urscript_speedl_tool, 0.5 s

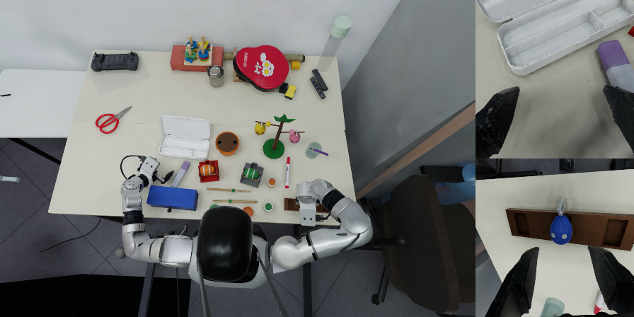R 255 931 182, 30 95 -2, -95 30 7, 50. L -298 968 334, 44 58 68, 81 7 -58, 83. Camera 1004, 0 94 35, 100 0 0

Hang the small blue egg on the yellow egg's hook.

speedl(in_tool([0.003, 0.003, 0.071, 0.00, 0.00, 0.00]), a=5) # right
rq_move(106) # right
speedl(in_tool([0.000, 0.000, 0.000, 0.00, 0.00, 0.00]), a=5) # left
rq_move(0) # left
